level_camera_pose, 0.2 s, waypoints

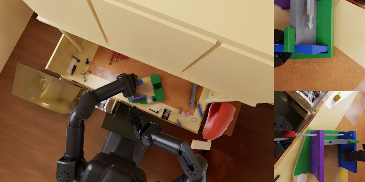R -22 1032 -29, -16 86 48, 97 4 24, 14. L 4 1058 187, 26 96 6, -23 1 97, 12. Camera 1126, 0 99 12, 100 0 0
R494758243484586548597504524014 L501765297526596506477501597012

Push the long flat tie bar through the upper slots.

R494758244485587548597504523000 L501765297526596505476501597000
